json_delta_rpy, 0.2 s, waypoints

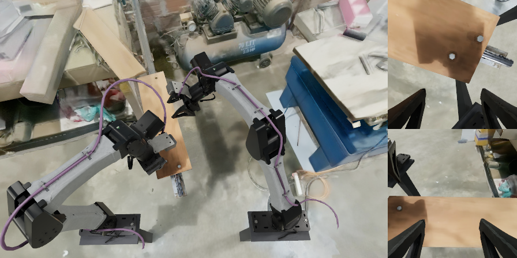R 373 67 930, -23 82 -52, 96 28 1, 62. L 193 129 886, 11 -16 -98, -83 -56 0, 63. Camera -90 -15 1625, 47 1 -88, -2 -100 -2

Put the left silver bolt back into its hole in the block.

{"done": true}
